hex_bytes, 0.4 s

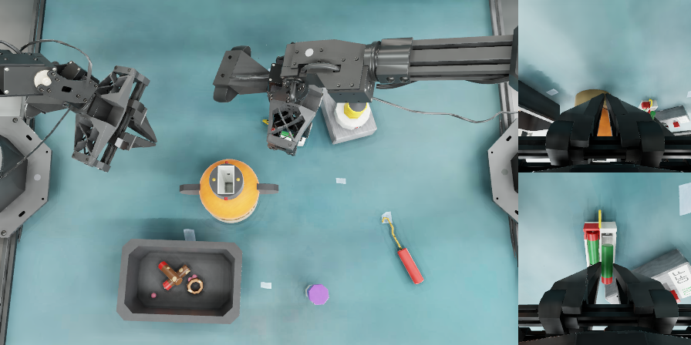R 79 736 242, 11 99 -3, 35 -1 94, 12. L -166 697 200, 44 89 -14, 37 -3 93, 0. Camera 781, 2 98 20, 100 -2 0

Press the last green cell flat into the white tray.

80C80284E800800800FFF7FE7FB7FB7F480B7F4FFF
